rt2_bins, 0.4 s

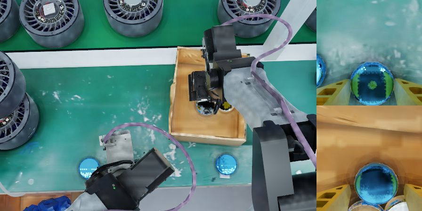R 336 -134 19, 25 1 -97, 1 -100 -1, 60. L 155 72 16, 40 7 -91, 16 -99 0, 47. Camera 52 0 816, 30 -1 -96, -3 -100 0

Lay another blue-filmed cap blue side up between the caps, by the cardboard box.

0 129 128 128 128 129 128 168 129 128 134 129 128 128 94
